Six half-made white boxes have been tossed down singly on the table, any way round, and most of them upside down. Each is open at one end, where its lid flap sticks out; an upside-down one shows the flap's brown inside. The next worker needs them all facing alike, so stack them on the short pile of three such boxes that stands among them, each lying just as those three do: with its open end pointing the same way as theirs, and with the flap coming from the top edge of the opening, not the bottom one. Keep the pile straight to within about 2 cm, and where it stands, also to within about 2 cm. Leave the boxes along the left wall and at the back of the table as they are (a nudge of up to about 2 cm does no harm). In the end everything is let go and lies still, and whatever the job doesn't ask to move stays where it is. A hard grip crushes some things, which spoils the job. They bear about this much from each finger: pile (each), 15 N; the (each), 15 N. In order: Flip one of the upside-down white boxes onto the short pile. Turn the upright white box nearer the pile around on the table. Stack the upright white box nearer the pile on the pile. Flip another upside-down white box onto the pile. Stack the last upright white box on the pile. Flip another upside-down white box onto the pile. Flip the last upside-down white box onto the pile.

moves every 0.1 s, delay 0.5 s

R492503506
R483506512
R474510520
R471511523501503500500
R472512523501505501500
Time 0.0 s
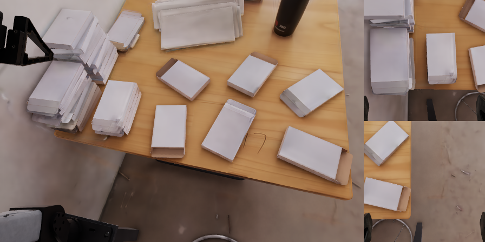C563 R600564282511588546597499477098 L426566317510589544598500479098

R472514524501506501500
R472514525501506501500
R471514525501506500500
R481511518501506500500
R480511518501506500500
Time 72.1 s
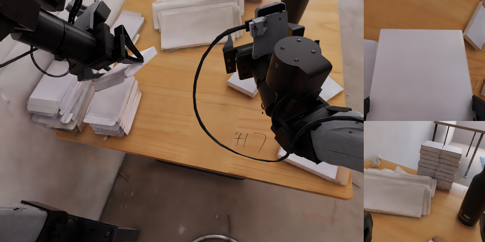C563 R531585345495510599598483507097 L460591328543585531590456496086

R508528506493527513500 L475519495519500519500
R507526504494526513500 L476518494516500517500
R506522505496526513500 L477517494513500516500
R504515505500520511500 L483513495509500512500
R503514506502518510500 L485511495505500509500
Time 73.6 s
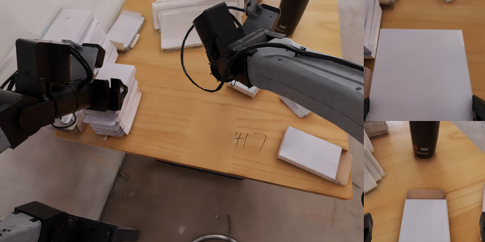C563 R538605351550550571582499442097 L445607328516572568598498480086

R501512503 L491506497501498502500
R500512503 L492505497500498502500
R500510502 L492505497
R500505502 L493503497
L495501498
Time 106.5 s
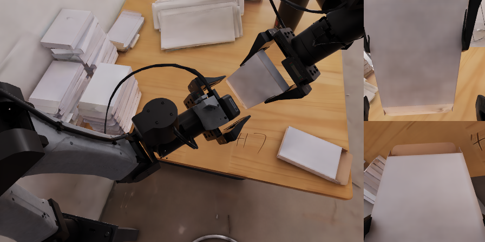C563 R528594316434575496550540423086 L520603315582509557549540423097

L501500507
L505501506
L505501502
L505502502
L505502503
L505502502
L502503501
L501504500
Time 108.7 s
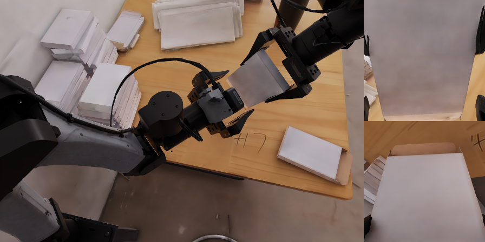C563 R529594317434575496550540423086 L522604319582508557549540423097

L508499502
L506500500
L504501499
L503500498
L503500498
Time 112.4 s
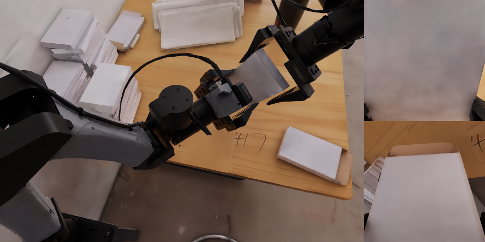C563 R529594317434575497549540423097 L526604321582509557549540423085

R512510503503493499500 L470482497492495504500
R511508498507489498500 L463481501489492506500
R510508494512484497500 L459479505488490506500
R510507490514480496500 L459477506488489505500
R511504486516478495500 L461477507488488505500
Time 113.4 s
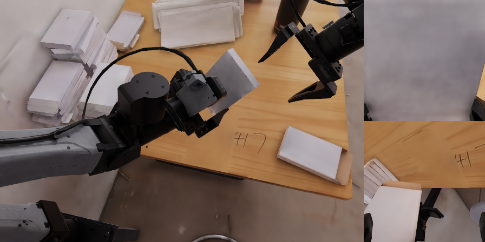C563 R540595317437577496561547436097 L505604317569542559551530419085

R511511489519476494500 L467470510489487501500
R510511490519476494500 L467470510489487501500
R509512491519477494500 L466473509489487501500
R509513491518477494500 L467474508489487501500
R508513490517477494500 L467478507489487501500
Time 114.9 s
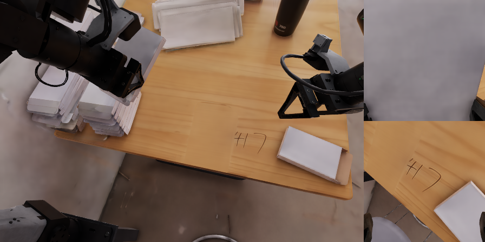C563 R550606304452587508585544531097 L461587321519589541584506446085

R505516493517477494500 L484512501485485502500
R504517493516477494500 L484511501486485502500
R504517493516476494500 L485511501487485502500
R504518494515478494500 L487510501490488501500
R503518494513480495500 L488510500492490501500
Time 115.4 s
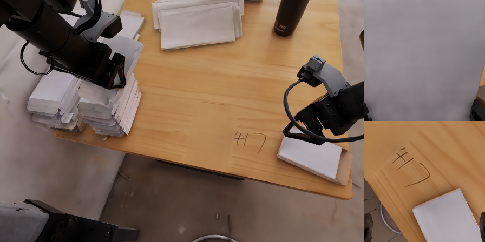C563 R553612301455588515574528561097 L450591321507597522592502461085

R502517495509484496500 L490509500495494500500
R501515496506489497500 L491507500498496499500
R500511498504492499500 L493506499499498499500
R499510498502495500500 L495508497
R499510499501497500500 L497511496
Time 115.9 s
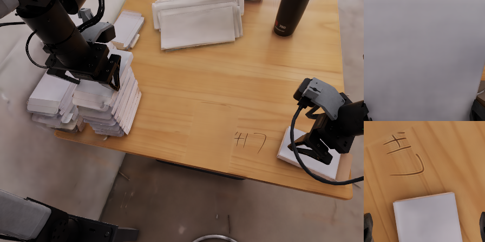C563 R555619299456587523557507582097 L445596321500600504597501477085

R498510498 L497510496
R498511498 L496510495
R498512499 L496511495
R498511498 L496509495
R498510498 L497506495
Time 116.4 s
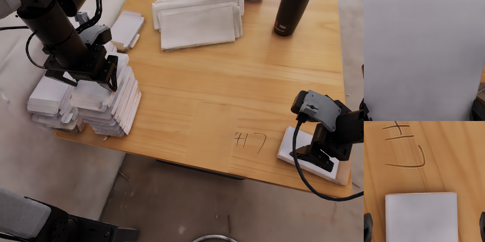C563 R556623298457587525548499588097 L443598321499600502598501481085

R498509498497498501500 L497504496
R498508499 L497504496
R498508499 L497504495
R498508499 L497504495
R498506499 L498502496
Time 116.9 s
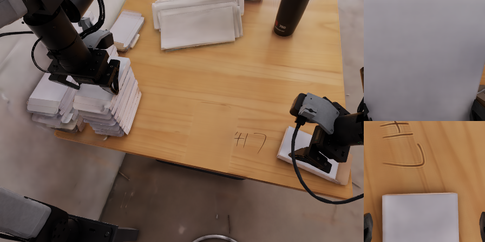C563 R556625298457586526548498588097 L442600321499600501598501481085

R498503500 L499499498
L499499498
hold
R499499501
R499498501
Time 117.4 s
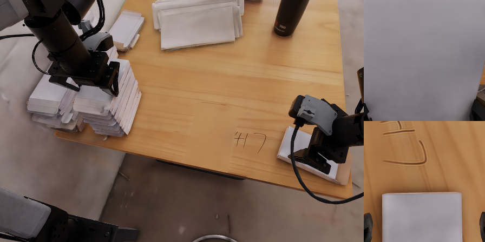C563 R556626298457587524547499588097 L442602321499600500598501481085

hold
hold
hold
R501500499 L500499500500499500513
R501501498501501500500 L500499500500499500513
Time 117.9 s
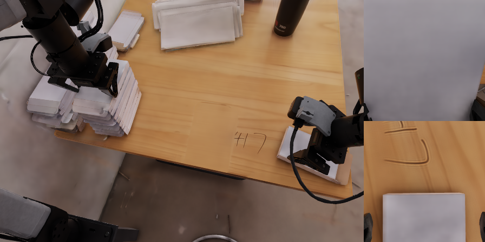C563 R556627297456587523546500589097 L441602320499600500598501481085

R501504497 L500499500500499500507
R501507497
R501508495
R500509495
R500511495
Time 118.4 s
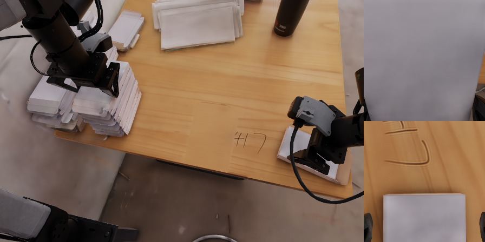C563 R556627298456587523546500589097 L441602320499600500598501481097

R500511494
R500510493
R500508493
R500507494
R500506494
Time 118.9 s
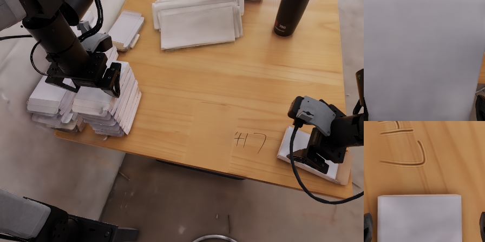C563 R556628299456586525546498589097 L441602320499600500598501481097

R500506494
R500505495
R500503497
hold
hold
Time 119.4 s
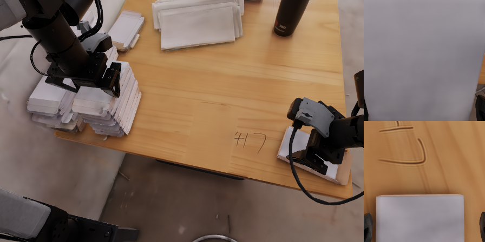C563 R556629298456586525546498589097 L441602320499600500598501482097

hold
hold
R500502500
R500504501
R500507500
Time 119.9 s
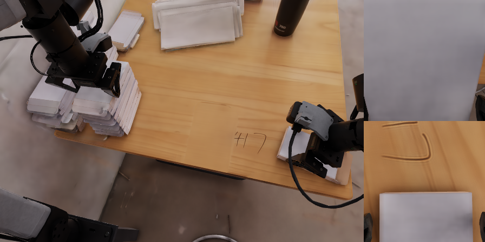C563 R556631297456586524546500589097 L441602320499600500598501482097

R500509499
R500509499
R500508499
R500508499
R500508499
R500506499
R500503499
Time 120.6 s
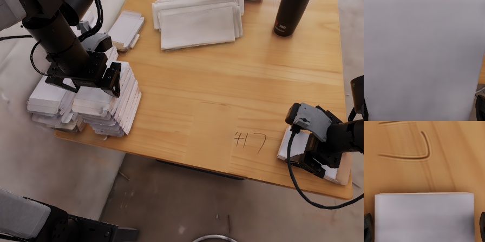C563 R556633297456586524546499589097 L441602320499600500598501482097

hold
hold
hold
R500501500499500500495
R500501500499500500495
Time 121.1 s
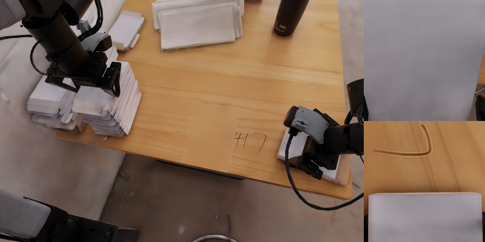C563 R556635297456586524546499589097 L442601320499600500598501482097

R500500500500500500495
R500499501500500500495
R500499501500500500495
R500499501500500500495
R500499501500500500495
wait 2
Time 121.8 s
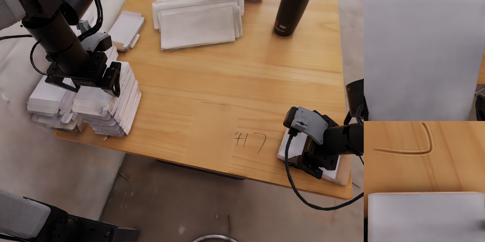C563 R556636297456587523546500589091 L442601320499600500598501482097

hold
R500490501 L500496500
R500481501 L500492500
R497471503501501501500 L500488500
R494461508503502503500 L500487500
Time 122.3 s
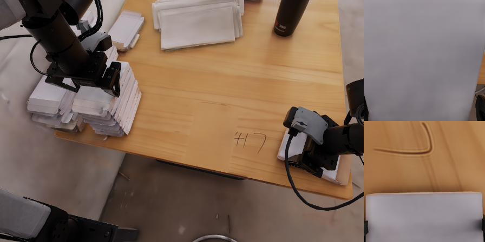C563 R556636297456587523546500589086 L442601320499600500598501482097

R488456510502505508500 L502483500
R482457510499507512500 L504481499
R477460507496508516500 L514480497500499494500
R473461507495509518500 L524481495500498490500
R470461506494509519500 L534481491499497483500
R467461505493508520500 L538479489500496478500
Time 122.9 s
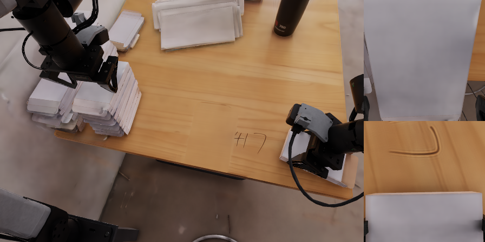C563 R556630295455587518548506588086 L442596320500600501598501482097

R466461507492508520500 L542478486501496474500
R466461508492509521500 L545476485501496472500
R468463511491509521500 L548481484500496471500
R469465513489509521500 L549489481498496472500
R471466518490509521500 L550500478496496472500
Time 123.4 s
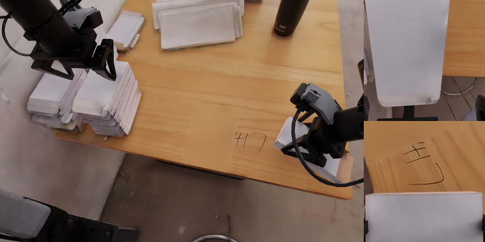C563 R549618296442580516556524579086 L446587320510599504599491486097

R472469520489508521500 L549505477494496472500
R474470520488508521500 L547511476493496473500
R474471521488508521500 L546514475492496473500
R476471522487508521500 L545516476491497474500
R477472521486507521500 L544516477490497474500
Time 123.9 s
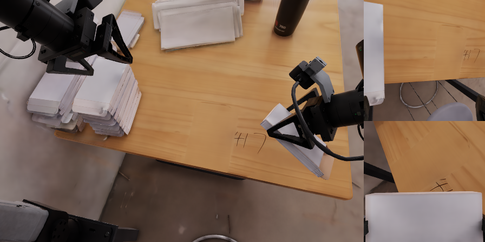C563 R539606301427566516557547567086 L461577318542590515591460489097

R480474520485507521500 L543516480490497475500
R481476519485507521500 L541517480488497476500
R482478517484507521500 L538517482488497477500
R482481514481506521500 L536518484488497477500
R483488509478506520500 L532519485487497478500
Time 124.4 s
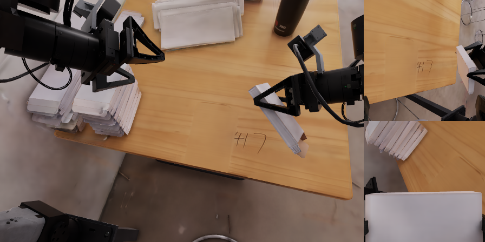C563 R532598311415549520551567553086 L478578315570567525570430489097

R484495506475506520500 L529521486487496479500
R485499505474506520500 L526523490487496480500
R486500506473506520500 L525527494487495481500
R487503506473506520500 L523533498486495484500
R488503506473506519500 L521533498486495487500
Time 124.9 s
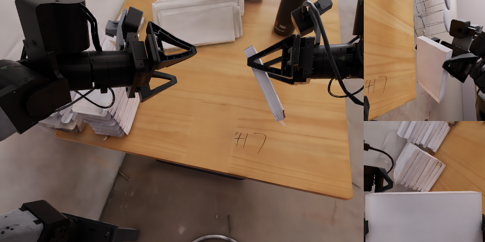C563 R527587323408527528537582544086 L495577314589534531539409486097

R491507503476505513500 L513531499487496494500
R492506505479505511500 L511528499489497498500
R493503507486506510500 L511522499493498498500
R493503507489506508500 L511521497494499499500
R493506506489505506500 L511523497494499502500
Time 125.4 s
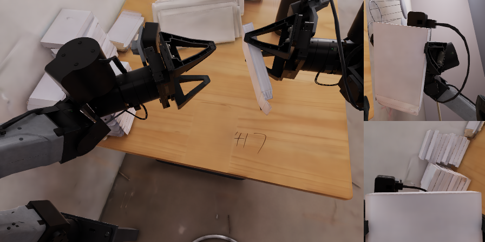C563 R523581328406507532517594529086 L507574312594499533505401485097

R493504507492504504500 L511520496495500503500
R493503506495504503500 L511517496497500502500
R493500507498503502500 L511514497498500502500
R493497508500503501500 L513511498
R493496507 L511509498
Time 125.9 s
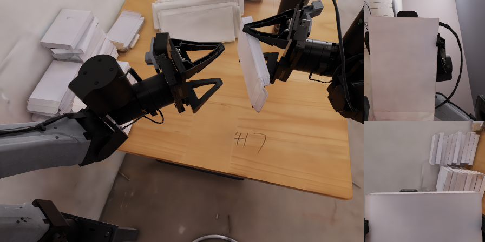C563 R522580330406501535505599511086 L511577313593494537496400492097

R494493506502502500500 L509508498
R494493505503502500500 L507508497
R494494505503502500500 L507508497
R495494504503502500500 L507508496
R494494504503502500500 L505507497
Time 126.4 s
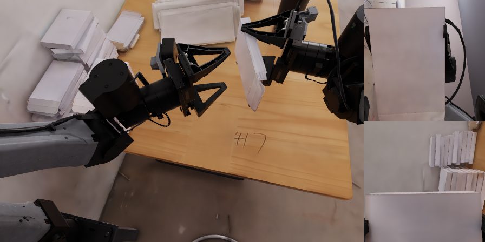C563 R521582331407501537502600503086 L513580313593496538497400494097

R496495504503502500500 L502503498
R498496503
R500498502
hold
hold
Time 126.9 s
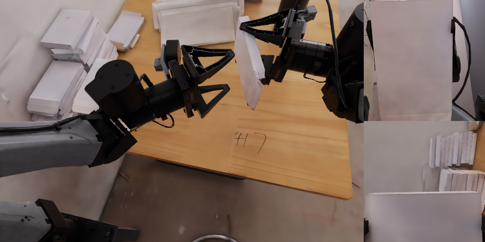C563 R520582332407501537502600503086 L515581313593497537498400495097

hold
hold
L501502502
L501503504500501500500
L504503504
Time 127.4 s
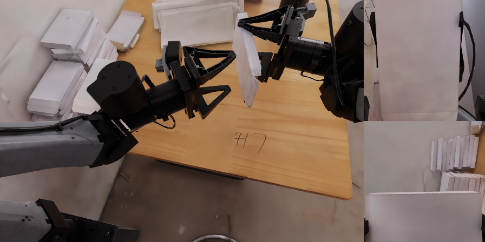C563 R520581333408500539502600505086 L515581313593497537498400495097

L506500503
L508497502
L508496502
L506497501
L503498501
L501499501
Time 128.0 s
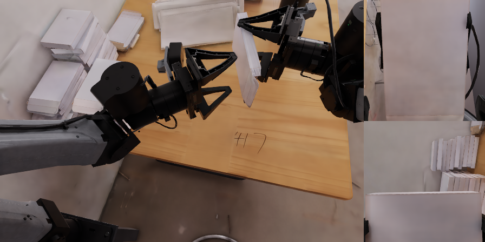C563 R520581333408500539502600505086 L516583313593498537499400496097

L501499501
L501499501
L501499501
L501498501
hold
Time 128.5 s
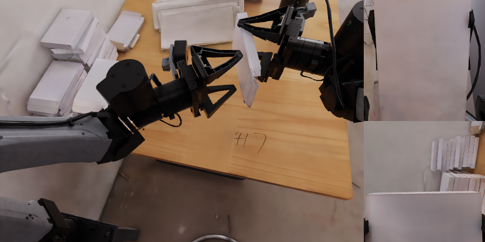C563 R520581333408500539502600505086 L518582314593497536499400496097

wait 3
L497501500499501500500
L494500500499503500500
L491501500499504500500
L489500498499506500500
L486500500499506500500
L486500498499506500500
L491500496499505499500
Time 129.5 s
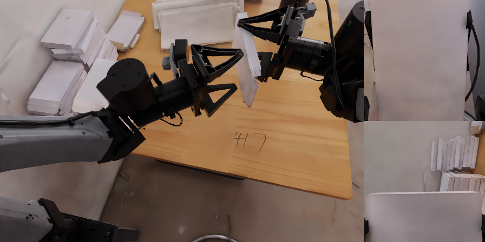C563 R520581333408500539502600505086 L518582314593497536498400495097

L496500496498504499500
L499500497498503500500
L501501498
L503501499
L505500499
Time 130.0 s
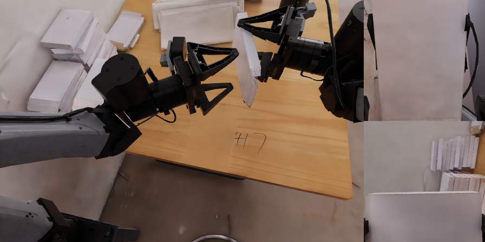C563 R520581333408500539502600505086 L516582314595497531498400495097

L503501500
L501502500
L501502499
L501502499
L500502499
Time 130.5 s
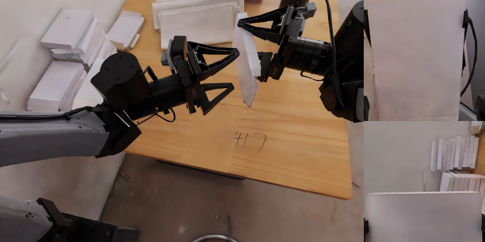C563 R520581333408500539502600505086 L517581314595496530497400495097

L500502499
hold
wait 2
L497501498500498500500
L494502497500495500500
L492503496501493500500
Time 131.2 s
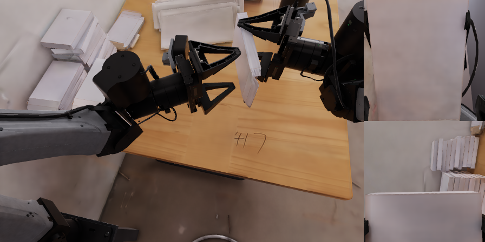C563 R520581333408500539502600505086 L517581314595496529498400495097

L488504496501491500500
L491501497502493500500
L495497499502494499500
L498497499502496499500
L500497499502497499500
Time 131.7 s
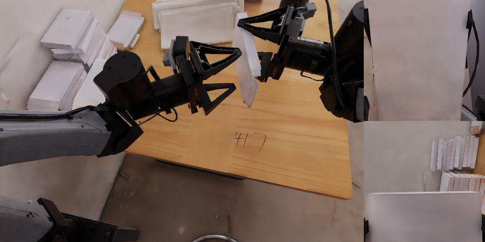C563 R520581333408500539502600505086 L518582314595497531498400497097

L502497500502498500500
L503497500502498500500
L502497501502498500500
L501498502502498500500
L500499503
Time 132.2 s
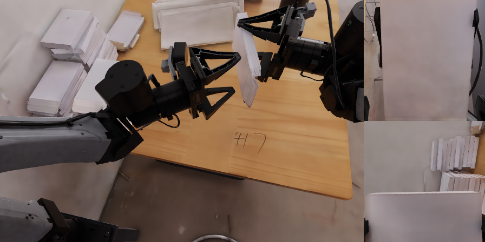C563 R520581333408500539502600505086 L517583313594498535498400497097

L500499502
L500499502
L500499502
L500499502
hold
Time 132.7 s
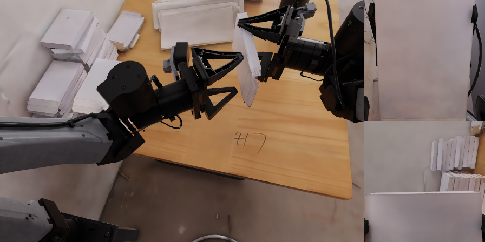C563 R520581333408500539502600505086 L518583313593497535498400497097

hold
hold
hold
L497500500500501500500
L494500500500503500500
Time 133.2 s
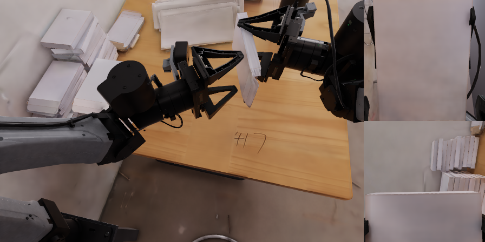C563 R520581333408500539502600505086 L518582313593497537498400496097

L491499501500504499500
L489499499500506499500
L486500501499505499500
L486500500499506500500
L491501498499505500500
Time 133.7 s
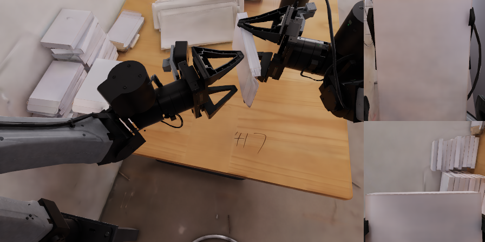C563 R520581333408500539502600505086 L518582313593497537498400495097

L496500497499504499500
L500500497498503499500
L501500498
L504500499
L505499499
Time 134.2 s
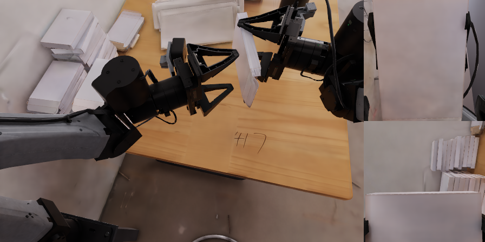C563 R520581333408500539502600505086 L516582314595496532498400495097

L503499500
L502499499
hold
hold
hold
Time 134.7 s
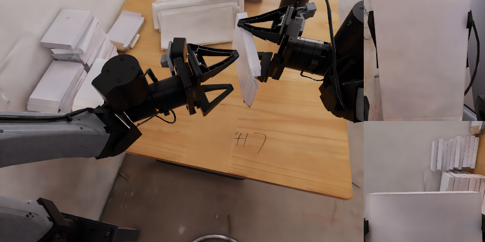C563 R520581333408500539502600505086 L517582314595497531498400495097

L503499499
L506499500
L508499500
L508500500
L508500501
L508501502
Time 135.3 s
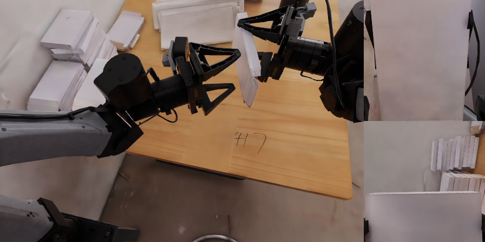C563 R520581333408500539502600505086 L517582314595496530498400495098

L507501503
L507501503
L504501503
L502501502
L500501502
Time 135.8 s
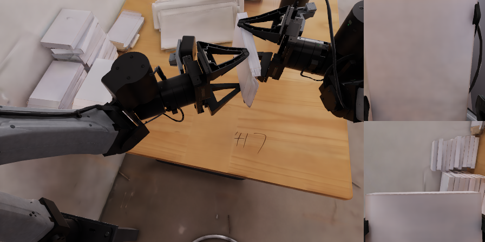C563 R520581333408500539502600505086 L521582314596496529497400495098

hold
hold
hold
hold
hold
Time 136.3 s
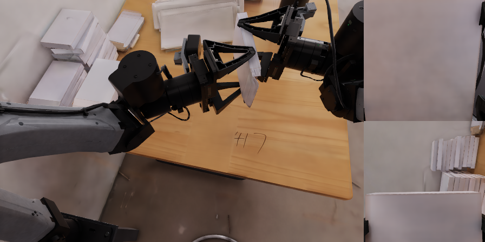C563 R520581333408500539502600505086 L523582314596496529497400496098

hold
L500500500500500500495
L500500500500500500495
L500500500500500500495
L500500500500500500495
L500500500500500500495
L500500500500500500495
L500500500500500500495
hold
